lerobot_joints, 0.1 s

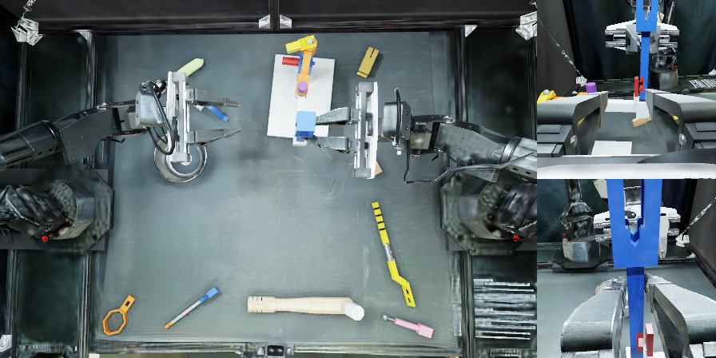R joints -32 -12 51 -41 -48 28, 126 -54 265, 4 100 0, 100 -4 5, 12. L joints 40 -5 51 -132 59 153, 157 67 234, 0 -100 3, -100 0 -6, 35. Camera 1 -7 855, 8 2 -100, 0 -100 -2
{"right_j1.pos": -31.6, "right_j2.pos": -11.7, "right_j3.pos": 50.7, "right_j4.pos": -40.8, "right_j5.pos": -48.1, "right_j6.pos": 28.2, "right_grip.pos": 19, "left_j1.pos": 40.2, "left_j2.pos": -4.8, "left_j3.pos": 51.0, "left_j4.pos": -132.4, "left_j5.pos": 58.8, "left_j6.pos": 152.6, "left_grip.pos": 55}

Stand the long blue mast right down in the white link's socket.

{"right_j1.pos": -31.5, "right_j2.pos": -11.1, "right_j3.pos": 51.4, "right_j4.pos": -40.1, "right_j5.pos": -48.5, "right_j6.pos": 26.7, "right_grip.pos": 0, "left_j1.pos": 40.2, "left_j2.pos": -4.8, "left_j3.pos": 51.0, "left_j4.pos": -132.4, "left_j5.pos": 58.8, "left_j6.pos": 152.6, "left_grip.pos": 55}
